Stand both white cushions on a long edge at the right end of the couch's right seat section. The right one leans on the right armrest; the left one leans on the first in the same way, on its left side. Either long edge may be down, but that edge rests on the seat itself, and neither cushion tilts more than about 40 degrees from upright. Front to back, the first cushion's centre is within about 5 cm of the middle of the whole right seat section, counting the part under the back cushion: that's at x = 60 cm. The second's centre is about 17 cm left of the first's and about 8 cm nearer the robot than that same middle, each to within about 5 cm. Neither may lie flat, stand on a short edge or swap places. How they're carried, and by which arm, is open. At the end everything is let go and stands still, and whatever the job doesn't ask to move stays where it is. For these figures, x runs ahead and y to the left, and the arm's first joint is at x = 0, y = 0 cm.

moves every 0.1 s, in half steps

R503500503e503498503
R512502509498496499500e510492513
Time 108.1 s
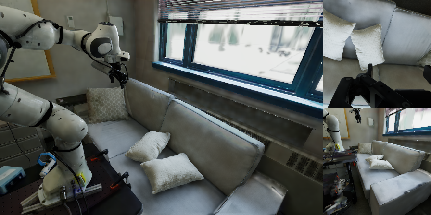C526 R436579478500596530422482559088e374517356

R524506520497494497500e521482528
R541510533495488496500e535470548
R561516548494484493500e552460570
R582524560490478492500e569452592
R601536572488474493500e587448613
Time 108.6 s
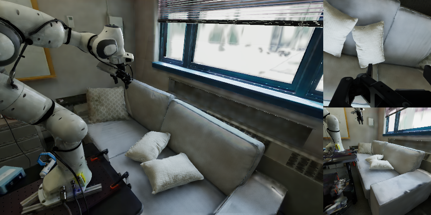C526 R442582484501596527417486554088e380513364

R616552582486472492500e602450635
R630570590484468492500e615458650
R641590594482464491500e627470664
R649610597480462492500e636488674
R654632595480460492500e644508679
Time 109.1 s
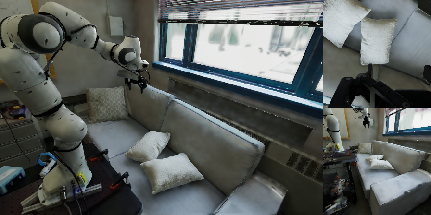C526 R464597498502598519407495537088e399507387

R659654593480458492500e649530683
R658676586478456491500e650554681
R652696577478454491500e647576678
R645712568477452493500e644598670
R638726552477450493500e635618658
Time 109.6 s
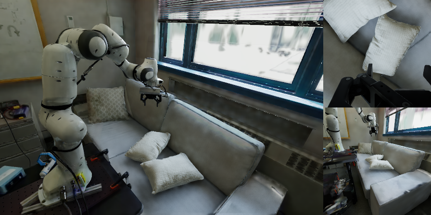C526 R489631510503600506401502511088e423517417

R632734537477450493500e628636645
R619740521479450494500e616648627
R604738509480452496500e602656611
R589732496480452496500e589660595
R576720487482454497500e576658579
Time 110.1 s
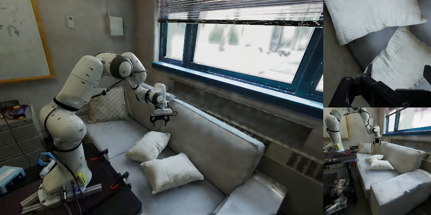C526 R505676509504600493402503481088e442541438

R563706482484456498500e563652563
R552686477486460499500e549642549
R542660476488464497500e539626537
R535632477490470498500e528608526
R529600481493476497500e521584517
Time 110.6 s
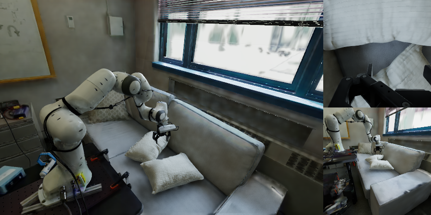C526 R510708503506599486408499461088e451563446

R525564491494482498500e513560510
R522532498497488497500e509536506
R521512502499492497500
R516502502499494497500
R515500500
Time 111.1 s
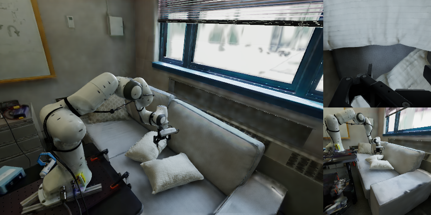C526 R512714503507599485410499456088e452569447

R512500496
R510502495
R509502495
R506504496
R503502497
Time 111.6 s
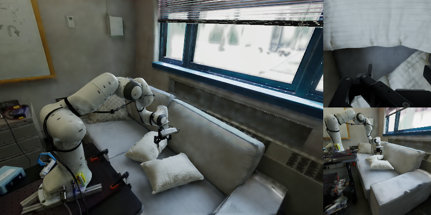C526 R513714502508599485411500455088e452570447

hold
hold
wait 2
R502528501
R504558501
R507586503
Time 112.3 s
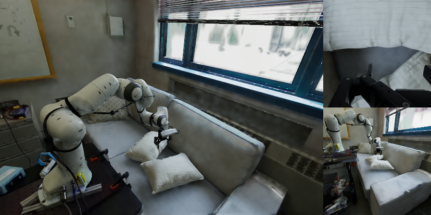C526 R513718502508598484411499454088e453573447

R507580503
R512586507501498498500
R515588510
R518594515
R518578515
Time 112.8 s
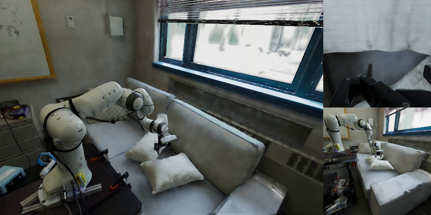C526 R514733502507598483411499454088e454587448

R519584512
R520588508
R519574505
R530558479497488497500
R541542456492476493500
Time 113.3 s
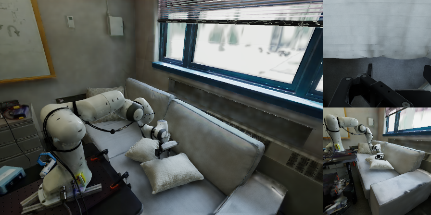C526 R517747500509598483413500450088e454601447

R537522461492478493500
R543510450489476489500
R549504442488474487500
R543500444490476487500
R545500436489482485500
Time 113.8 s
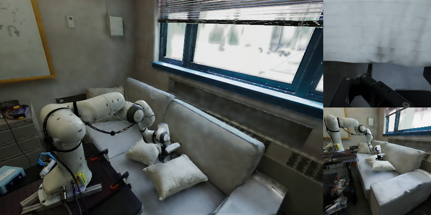C526 R525749490518596477421500438088e455604446

R543500429487488484500
R542498433487494484500
R544498427485498483500
R546496426485500483500
R543498429485502483500
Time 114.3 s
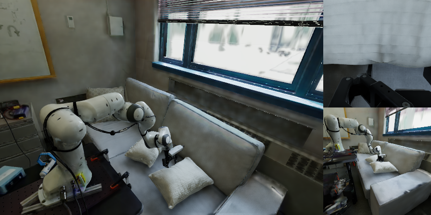C526 R535749477528591468425500434088e454605446

R541502424482502480500
R538506418479502477500
R527506436484502481500
R492520450479502477500
R460532459473500475500
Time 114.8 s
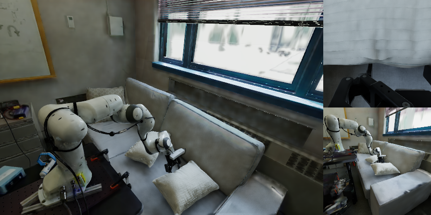C526 R540750465538583458426500433088e452609447

R452532468475500475500e449540527
R464534454475500475500e457544515
R488530433477502476500
R507518438484502481500
R531510437492502486500
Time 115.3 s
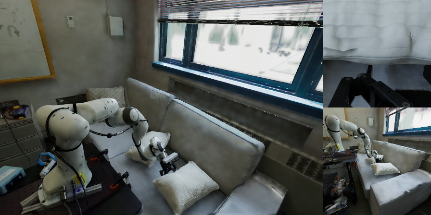C526 R534756455548570447427498432088e445616449

R546504437498504493500
R551500441502504494500e536506469
R560502435503504497500
R562506430505504498500
R553512437507504498500
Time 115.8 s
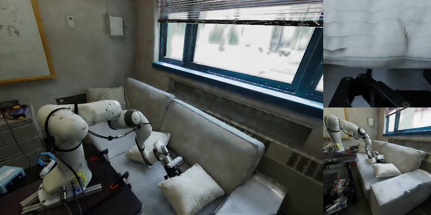C526 R544755442549567444426498432088e450618444

R545512447507502498500
R539512455506500500500e537506461
R537510461506500500500e537504461
R537510461508502501500
R526486472508504501500
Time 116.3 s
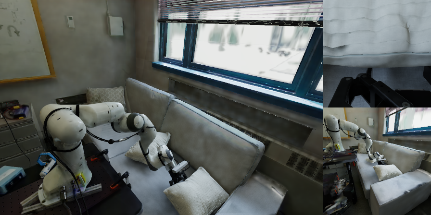C526 R553755433550566444427498432088e456618439

R515464482508504501500
R506434491508504501500
R499408491506504500500
R502392479506506502500
R500386468504506501500e518368526
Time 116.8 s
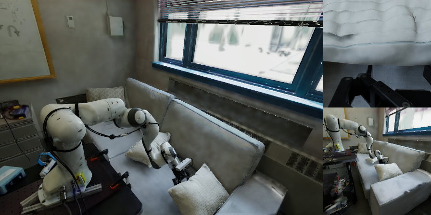C526 R558745432551567446428499430088e458610440

R502390458504508501500e519372516
R500396451506508502500
R502406445507508505500
R504410439507508505500
R511416429507506505500
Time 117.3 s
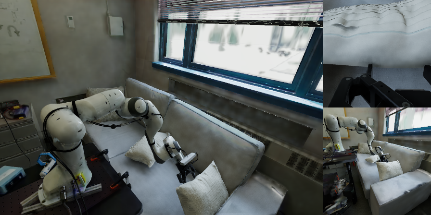C526 R564728427552566446427500431088e461595441

R516422420504506506500
R521432414504504506500
R523442419506504507500
R524454421506504507500
R520464433506502507500
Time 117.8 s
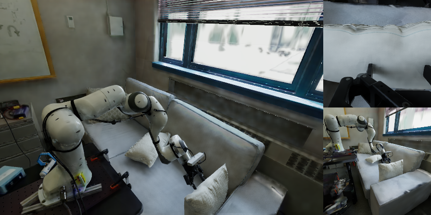C526 R572717413551565444427500432088e465587437

R506478457506502507500
R503484460506502507500
R501488464506502507500
R501490466507502505500
R503492465507502505500
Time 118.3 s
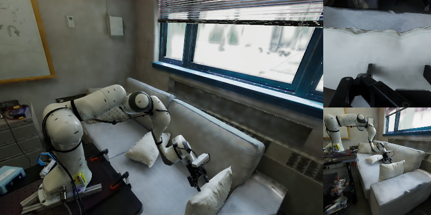C526 R576713408551566445427499432088e467585433

R502494467505502504500
R501496470505502504500
R499498476505502504500
R498500478507502505500
R500500478507502503500
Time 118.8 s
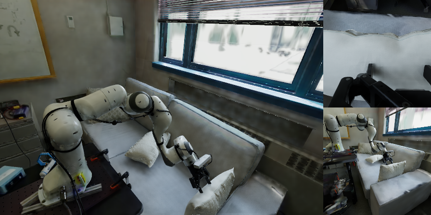C526 R578712405550566444427499432088e469585431

R501500477507502503500
R499502480507502503500
R497504486507502505500
R494504493505500504500
R493504497505500504500
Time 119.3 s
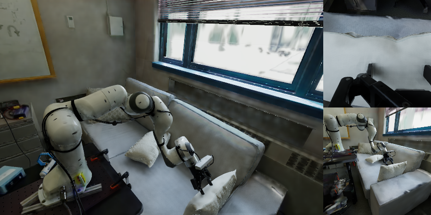C526 R579712402550566444426499432088e469585430

R492506499507502503500
R491506501507502503500
R491506501507502503500
R490504503506502502500
R490504503
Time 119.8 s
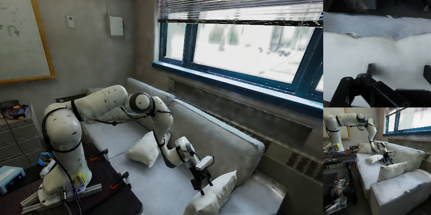C526 R579712401550567445426500433088e470584429

R490502505
R490502503
R490502503
R494498500
R498496499
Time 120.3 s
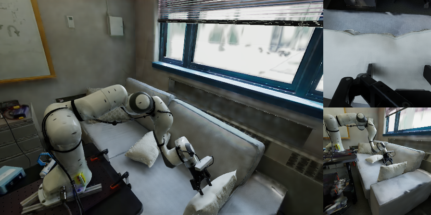C526 R578713402549569446426500433088e470584429

R501496498
R501496498
R503496499
R503496499
R503496499
R503496499
R503496499
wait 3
R484484513
R466470527
R449454542
R440444549
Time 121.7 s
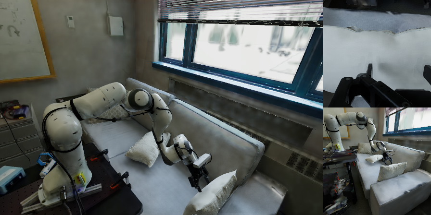C526 R575710406549569447427499432088e467579432

R423428558
R411418562
R402408563
R397404565
R424426539
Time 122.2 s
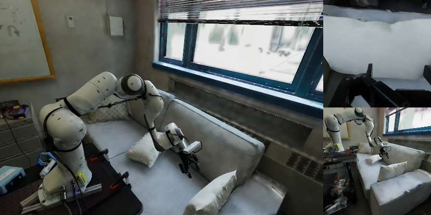C526 R560697421550569447428499431088e457565440

R451450515
R480472492
R497486481499506497500
R505492483500504496500
R508492490
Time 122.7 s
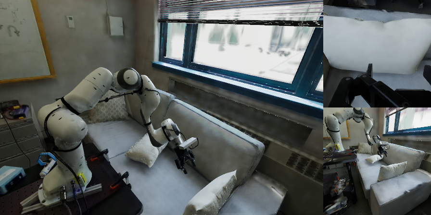C526 R555693421549569446427499432088e453559441

R508494497
R506496500
R505498504
R503498503
R503498503
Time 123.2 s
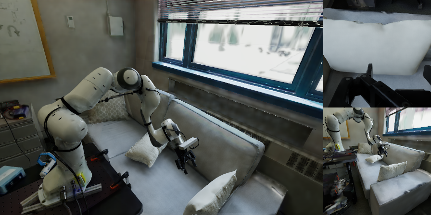C526 R556692421549568446426500433088e453558441

R503498503
R503498503
R503500503
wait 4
R501502498500502500500e503502499
R497508497505508498500e505504498
R491516494510520495500e508506497
R485528490516532493500e510510495
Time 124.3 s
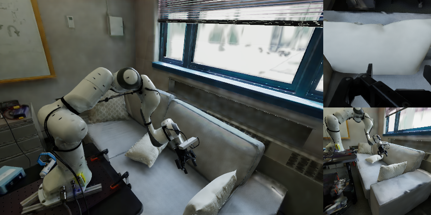C526 R556692421549568446423504436088e453558441

R474542485523546492500e516516491
R463556484529558488500e521522489
R455570484534568485500e527526487
R448580486536580484500e530530484
R440586487537590482500e533534483
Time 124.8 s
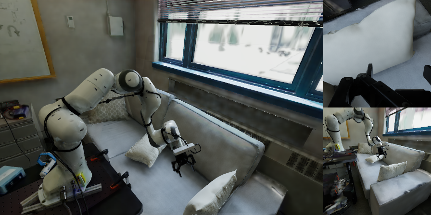C526 R548700418534574443407521472088e456560440

R433592491540600481500e536538480
R426596497538608480500e537540478
R418600502538616480500e537540476
R409602512535624482500e538542474
R401602521532632485500e539544472
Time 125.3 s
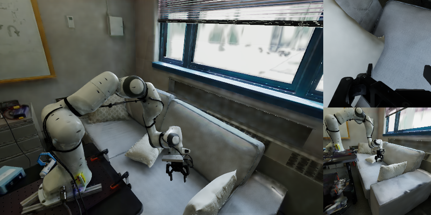C526 R533715417506585447417533544088e461566437

R394600534529638488500e538544470
R391596547525642491500e538544468
R392590561521644495500e537544465
R394584574518646503500e538544463
R397576586516648508500e536544463
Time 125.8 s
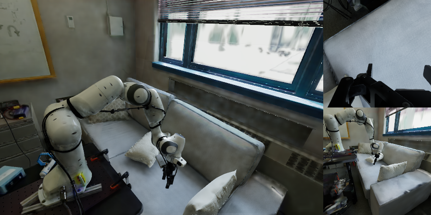C526 R512730426473592471487526596088e466571432

R403566599512646513500e534544462
R413556608509644521500e532544461
R422544616507640526500e531544460
R437534621507636533500e530542462
R450524622505630536500e528542462
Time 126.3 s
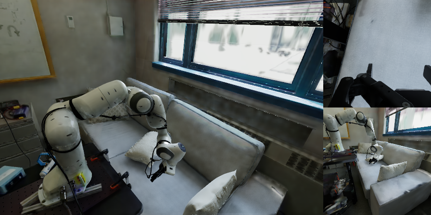C526 R496737445452587510564527572088e470577427

R463516621506622539500e526540461
R475508617505614541500e524538462
R487504609505606541500e522536466
R497498600505596541500e519534467
R504496589506586539500e516532470
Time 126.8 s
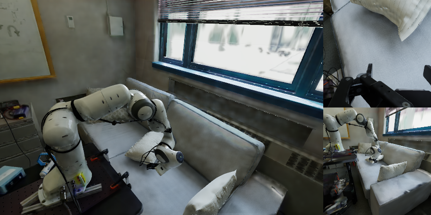C526 R491737466451575544587545520088e474580422

R509496576507574537500e515530472
R512496563507562531500e514528475
R513498548508548524500e510526480
R512502535506536517500e508522484
R509506521506524513500e507520488
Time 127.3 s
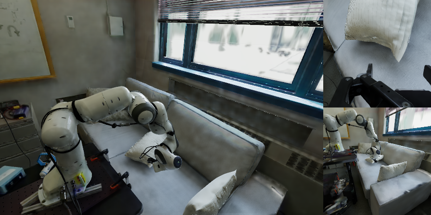C526 R492734475456567559582557496088e475582419

R506508513505516509500
R505510509504512506500
R506510507505510504500
R506510507503510503500
R505510504504508501500
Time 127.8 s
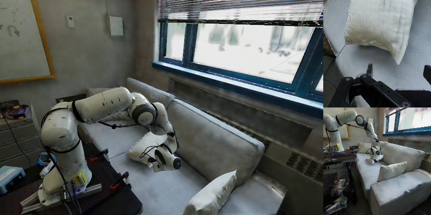C526 R493735476457566562580560493088e475584419

R501508503
R501504503
hold
hold
hold
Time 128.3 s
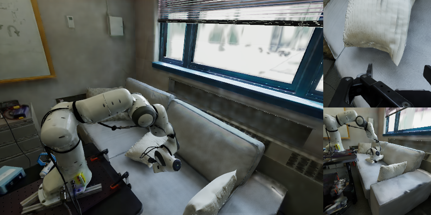C526 R493736477458565564579560491088e476585418

hold
hold
R497498497
R497498497
R497498497
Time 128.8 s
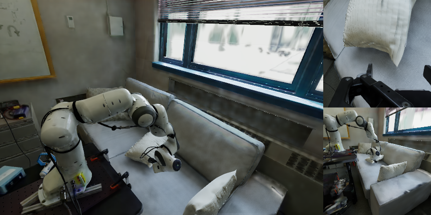C526 R493736477458565564580560492088e476585418

R497498497
R487518510500500500484
R478538524502500501484
R470556533502500501487
R470568538
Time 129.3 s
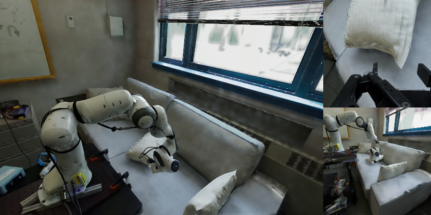C526 R489738480457563565579561493071e475588419

R481566533
R488560530
R495550528
R499544525
R503534520
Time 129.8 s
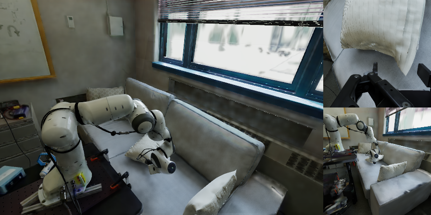C526 R485745484456562565579562494071e474595421

R502532518
R502530516
R500530515
R500530515
R500530517
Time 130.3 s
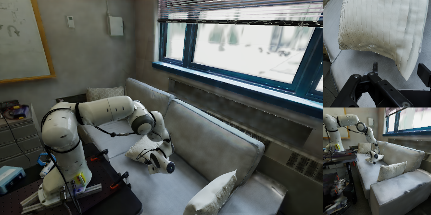C526 R484748487457562565579561494071e473598422

R500528515
R502524512497502497460
R504522506497502497460
R507520503497502497460
R507518503497502497460
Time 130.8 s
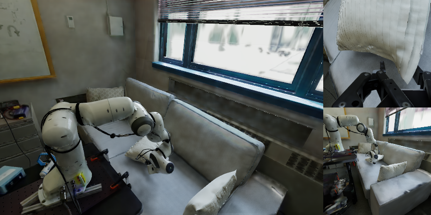C526 R483749488457562566579561494045e473600422

R507516503497502497460
R506514502497502497460
R504512501497500497469
R501508503498500499477
R501506503498500499478
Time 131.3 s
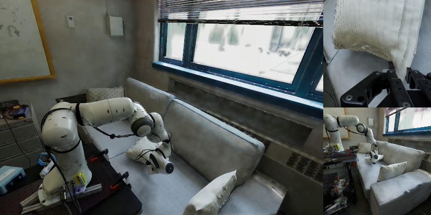C526 R484751488458563565580560494021e473600422

R501504503498500499479
R501502503498500499479
hold
hold
hold
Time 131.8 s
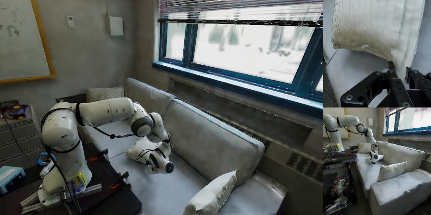C526 R484751488458563565580560493021e472601423

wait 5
R495488496493500502490
R489476489484500502490
R485464483478500502490
R478452479473498502490
R478434474471496504490
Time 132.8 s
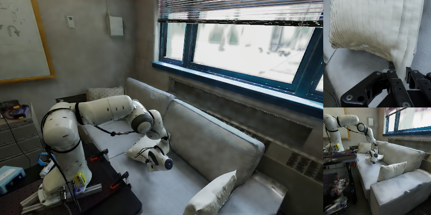C526 R483750489459568560580559488020e471596426

R479422470469496503490
R485402468466494504490
R490386466464494503490
R493372467462494504490
R497362469462494504490
